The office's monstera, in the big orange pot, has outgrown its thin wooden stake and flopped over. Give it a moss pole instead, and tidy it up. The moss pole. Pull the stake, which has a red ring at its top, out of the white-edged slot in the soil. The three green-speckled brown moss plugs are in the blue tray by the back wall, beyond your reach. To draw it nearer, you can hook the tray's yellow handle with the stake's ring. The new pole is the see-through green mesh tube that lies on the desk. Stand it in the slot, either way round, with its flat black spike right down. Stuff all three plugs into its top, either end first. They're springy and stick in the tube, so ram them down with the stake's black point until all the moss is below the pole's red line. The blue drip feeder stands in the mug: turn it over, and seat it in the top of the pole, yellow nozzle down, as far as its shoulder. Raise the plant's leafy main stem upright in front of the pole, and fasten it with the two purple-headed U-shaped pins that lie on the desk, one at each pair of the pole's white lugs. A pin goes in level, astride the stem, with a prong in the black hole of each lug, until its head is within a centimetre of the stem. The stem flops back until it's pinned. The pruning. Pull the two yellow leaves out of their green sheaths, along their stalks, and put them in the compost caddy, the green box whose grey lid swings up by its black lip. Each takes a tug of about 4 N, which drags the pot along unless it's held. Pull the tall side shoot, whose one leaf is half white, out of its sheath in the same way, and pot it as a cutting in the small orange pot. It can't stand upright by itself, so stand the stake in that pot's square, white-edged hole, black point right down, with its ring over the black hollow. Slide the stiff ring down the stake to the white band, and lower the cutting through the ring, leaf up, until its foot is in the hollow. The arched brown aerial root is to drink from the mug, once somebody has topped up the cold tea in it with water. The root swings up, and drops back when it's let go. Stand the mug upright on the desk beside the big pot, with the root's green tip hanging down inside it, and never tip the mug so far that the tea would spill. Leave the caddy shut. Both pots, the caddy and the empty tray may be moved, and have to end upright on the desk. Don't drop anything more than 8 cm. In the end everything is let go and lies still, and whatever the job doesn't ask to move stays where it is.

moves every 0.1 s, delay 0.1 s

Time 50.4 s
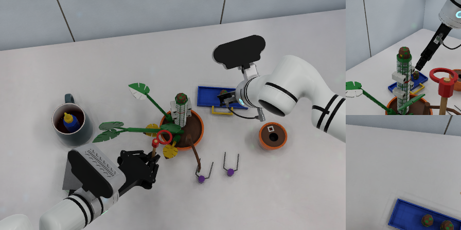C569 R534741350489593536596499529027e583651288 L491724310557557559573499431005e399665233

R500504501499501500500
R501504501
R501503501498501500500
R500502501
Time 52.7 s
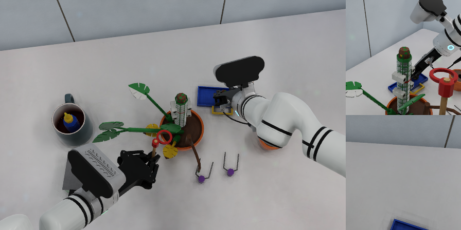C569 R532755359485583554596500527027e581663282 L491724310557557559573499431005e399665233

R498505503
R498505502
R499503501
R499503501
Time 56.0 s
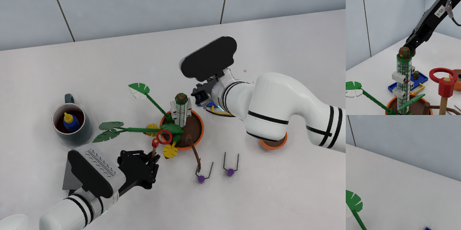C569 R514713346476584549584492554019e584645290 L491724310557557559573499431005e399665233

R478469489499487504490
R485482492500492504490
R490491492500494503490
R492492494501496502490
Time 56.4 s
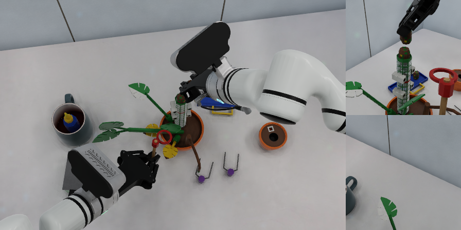C569 R506704342465583543575497566019e585640291 L491724310557557559573499431005e399665233

R493494495501497502490
R494494497500497502490
R496496498
R497498498501499501490
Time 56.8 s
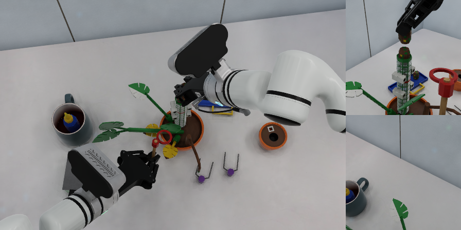C569 R504703340462583542573499569019e586639290 L491724310557557559573499431005e399665233

R496499497
R497500497501498501490
R497500497
R497500497500498501490
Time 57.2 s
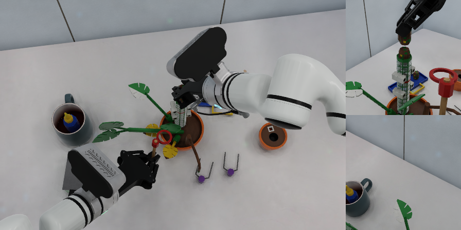C569 R503703338460582542571499570019e587640290 L491724310557557559573499431005e399665233

R498499499
hold
hold
hold
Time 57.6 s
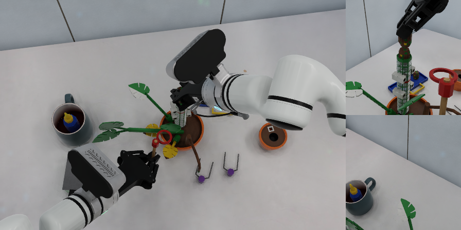C569 R502703338459582541570500571019e587640290 L491724310557557559573499431005e399665233

hold
R501500501
R501501501
R501503501
R500505501
R500505500
R500505499
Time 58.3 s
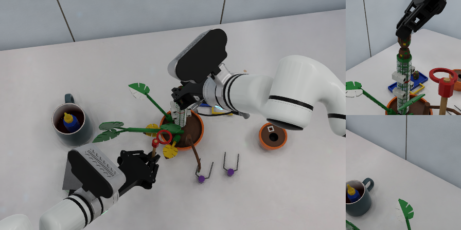C569 R503704339459581541570499571019e587641290 L491724310557557559573499431005e399665233

R500505499
R500505498
R499505498
R499506498
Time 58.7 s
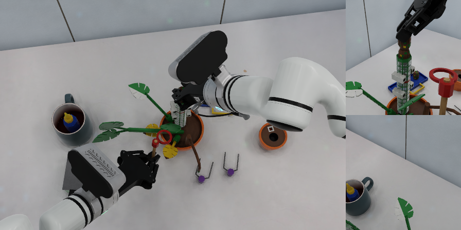C569 R503705339459581542570499571019e588642289 L491724310557557559573499431005e399665233

R499506498
R500507498
R500507498
R499507498
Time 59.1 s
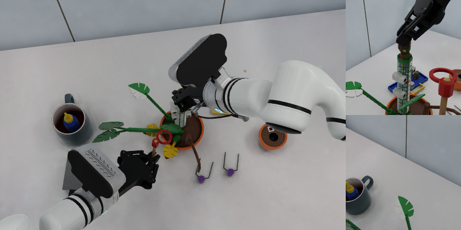C569 R503707339459581542570499571019e588643289 L491724310557557559573499431005e399665233

R499507499
R500508499
R500508498
R500507498
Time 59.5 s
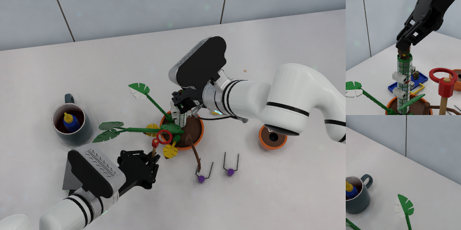C569 R503709339459581542570499571019e588644289 L491724310557557559573499431005e399665233

R500507498
R501507498
R501506498
R501506498
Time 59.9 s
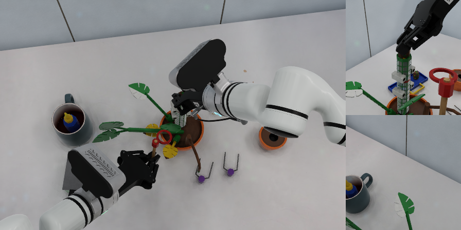C569 R503711339459581542570499571019e588645288 L491724310557557559573499431005e399665233

R500504498
R500503498
R500502498
R500502498
R500502498
R500502499
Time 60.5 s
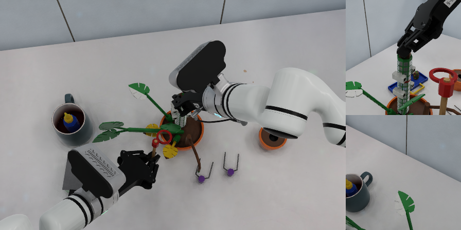C569 R503711338459581541570499571019e588646288 L491724310557557559573499431005e399665233

hold
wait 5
R500500500500501500514
R500500500500500500509
R500500499500500500507
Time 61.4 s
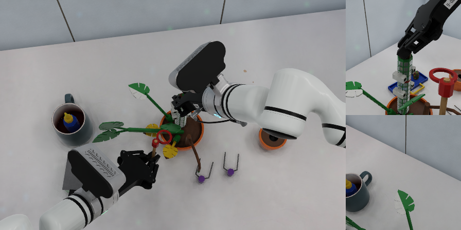C569 R503712338460582541570499571027e588646288 L491724310557557559573499431005e399665233

hold
hold
hold
R501494500
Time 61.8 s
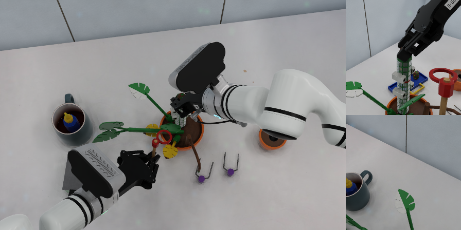C569 R503712338459581541571499571027e588645288 L491724310557557559573499431005e399665233

R502490499
R506483498
R509478497500501499500
R521489503497505497500
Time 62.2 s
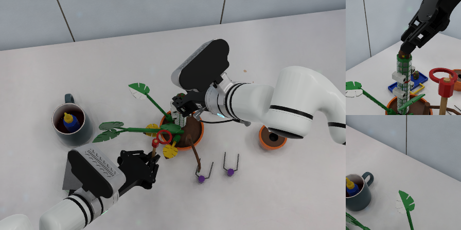C569 R504707337459582541571500570027e589643288 L491724310557557559573499431005e399665233

R530503507495508496500
R532516510494510495500
R528522510493509496500
R526525510492509496500
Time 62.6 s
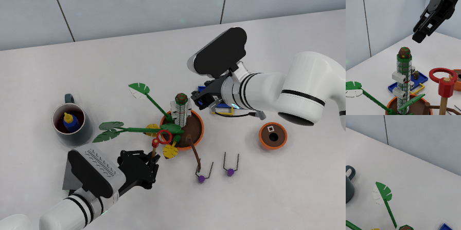C569 R517711340470587539579500561027e591641288 L491724310557557559573499431005e399665233

R515516505495506498500
R512516505496505498500
R516523508494507497500
R522528510492509496500
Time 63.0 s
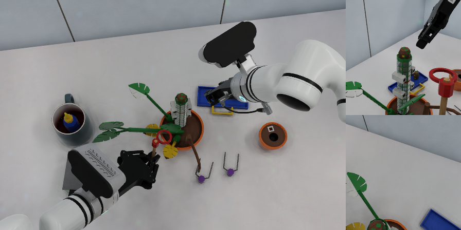C569 R525719344477591534585501553027e589642289 L491724310557557559573499431005e399665233

R510516505495505498500
R510517505495506498500
R514523509494508497500
R519527510493509496500
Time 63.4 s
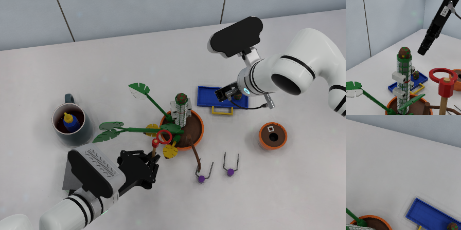C569 R532728348485595529590501543027e585644290 L491724310557557559573499431005e399665233

R508516505496505498500
R507514504497504499500
R509515506496505499500
R511516505496506498500
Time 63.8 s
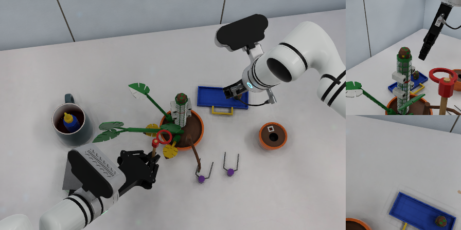C569 R538735350490597523594501535027e579646291 L491724310557557559573499431005e399665233

R505512503497504499500
R504509503498503499500
R504507503498503500500
R501506502
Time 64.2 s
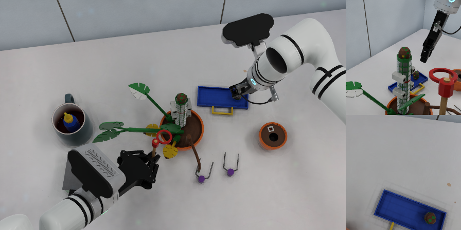C569 R541739352493598520595501530027e575648291 L491724310557557559573499431005e399665233

R502505501499502500500
R501504501
R501503502499501499500
R501503502
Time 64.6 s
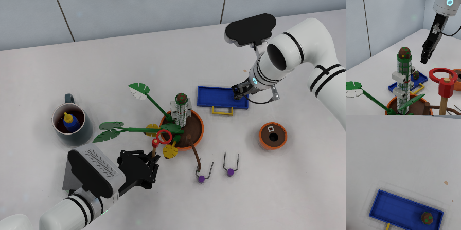C569 R542741352494598519596500528027e573648291 L491724310557557559573499431005e399665233

R500503501499501500500
R500503501
hold
R497500500
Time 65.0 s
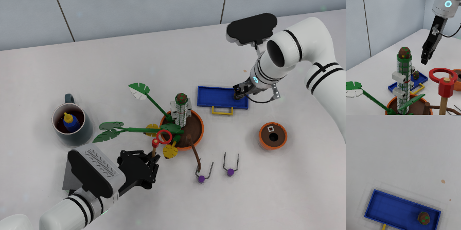C569 R543742352495598518596500527027e571648291 L491724310557557559573499431005e399665233

R498499500
hold
hold
hold
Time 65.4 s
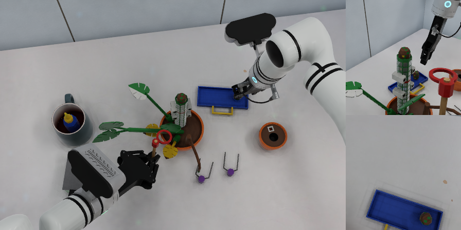C569 R542742352494598518596500527027e572649291 L491724310557557559573499431005e399665233

R500504502503501501500
R499508504505501502500
R501518507510500502500
R501522511513500503500
R501517505508500502500
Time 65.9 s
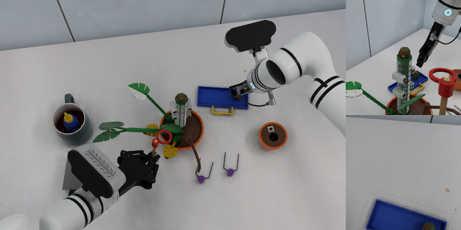C569 R541746355491595529596501526027e576652289 L491724310557557559573499431005e399665233

R502515504506501502500
R497514505506499502500
R499516503504499501500
R499510502
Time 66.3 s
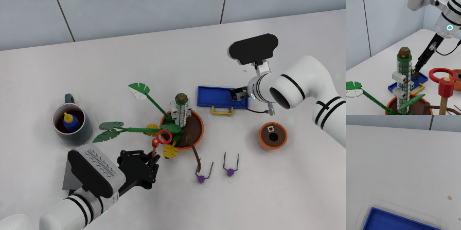C569 R541753358489591539596501526027e580658286 L491724310557557559573499431005e399665233

R499508501501500501500
R499508502
R499508501
R497506501
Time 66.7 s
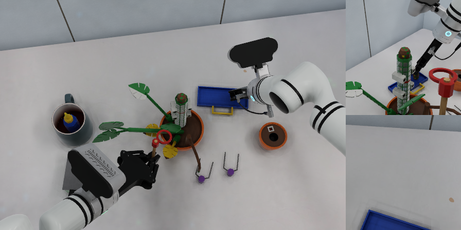C569 R542756359488591540597501526027e578659285 L491724310557557559573499431005e399665233

R496504502
R497503501
R497503501
R497504501
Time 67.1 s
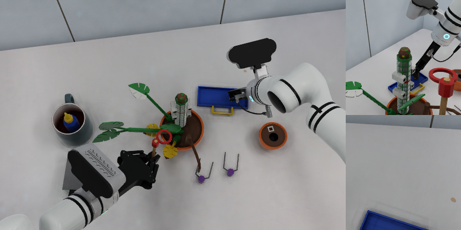C569 R541757360488591540597501526027e577660285 L491724310557557559573499431005e399665233

R497503501
R497502500501500500472
R498500500501500500472
R499501499500499500482
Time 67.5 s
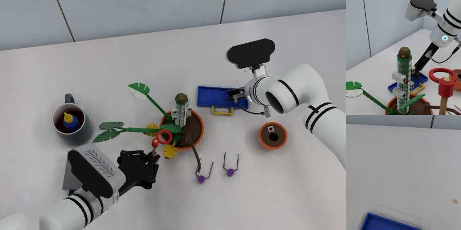C569 R540758360488591540597501526018e576661285 L491724310557557559573499431005e399665233

R501501499500500500482
R501501499500500500482
hold
hold
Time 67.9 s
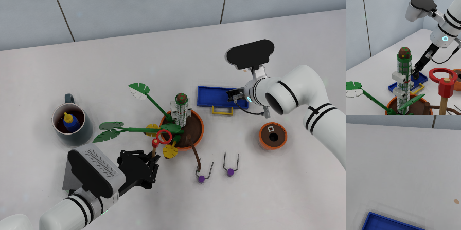C569 R540758360488591540596501527018e576661285 L491724310557557559573499431005e399665233

hold
hold
R501497499
R501493499
R501483499
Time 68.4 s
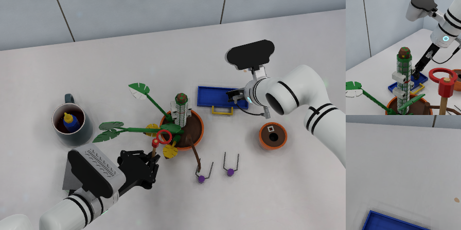C569 R540757359488591540596502526018e577660285 L491724310557557559573499431005e399665233

R501476498
R496469496501498497490
R491466493500496495490
R479460490500492494490
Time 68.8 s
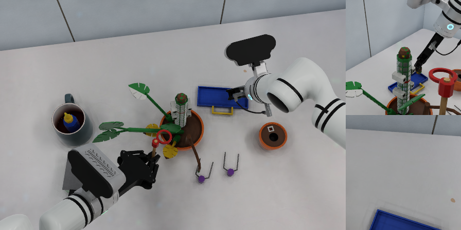C569 R538746356489592539596499528018e581655287 L491724310557557559573499431005e399665233

R473456488500491494490
R469454487500489495490
R469453487500489496490
R470452487500488498490e491481508
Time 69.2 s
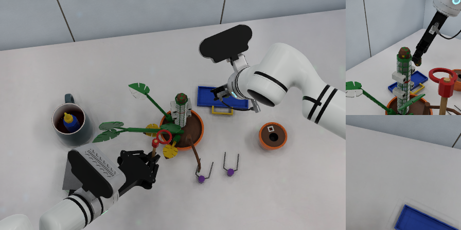C569 R526729350491593536591493541018e578646291 L491724310557557559573499431005e399665233

R470451487499486500490e493482506
R473454486499485502490
R472454486500485504490
R470462485502486506490
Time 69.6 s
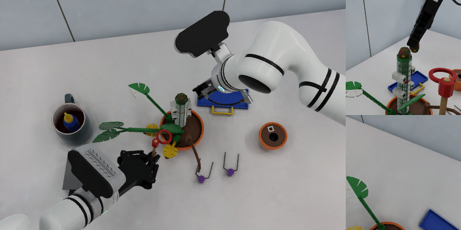C569 R514711343481593531580496560018e577639293 L491724310557557559573499431005e399665233

R467470484502487507490
R478484489501492504490
R489493496502496502490
R494498498
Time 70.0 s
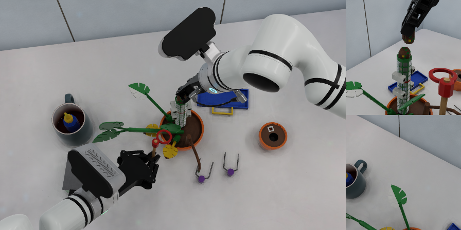C569 R505703339471591530572500569018e577636293 L491724310557557559573499431005e399665233

R495499499
R495499499501499501490
R493499498
R496499498
